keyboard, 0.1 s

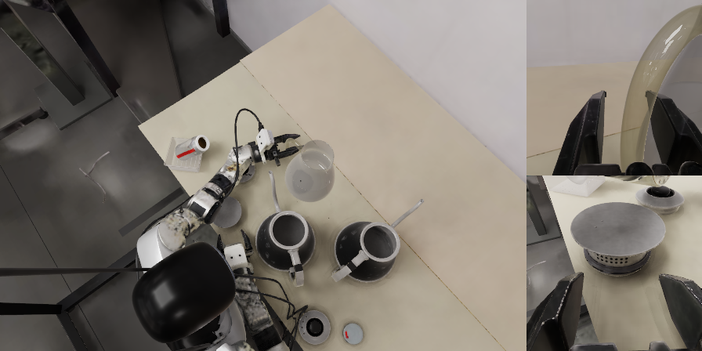R -86 963 189, -26 32 91, 96 1 27, 55. L 97 899 438, 96 -11 25, 25 -3 -97, 27. Camera 996, 0 94 35, 100 0 0

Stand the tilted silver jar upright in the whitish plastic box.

R> x1
